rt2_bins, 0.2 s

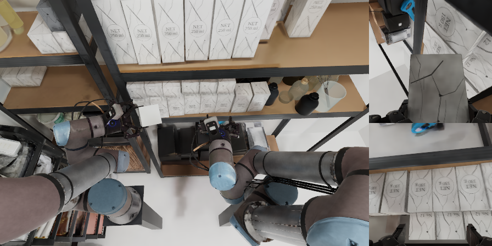R 287 -117 167, 92 -12 -36, 14 99 3, 87. L 307 186 164, 43 -81 -39, 81 16 57, 78. Camera -147 26 876, 50 0 -86, -4 -100 -2

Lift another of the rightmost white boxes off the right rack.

0 160 100 122 126 123 117 0 130 173 125 113 165 170 82
